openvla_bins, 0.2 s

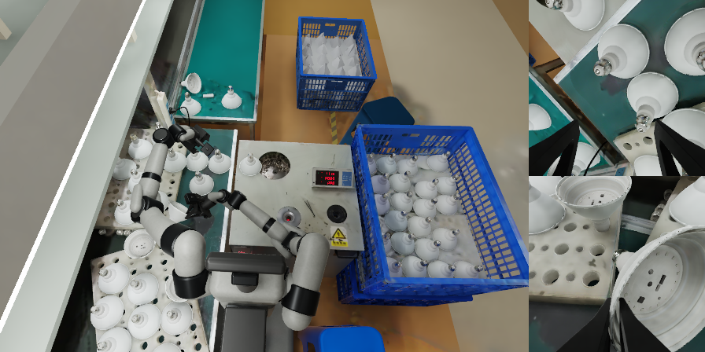R -324 170 1243, -81 56 16, -42 -75 51, 6. L -274 -136 1299, 20 26 95, -66 75 -7, 60. Camera 1354, 2 -51 -86

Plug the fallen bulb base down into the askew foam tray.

124 131 114 165 127 107 0 128 128 128 128 128 128 170
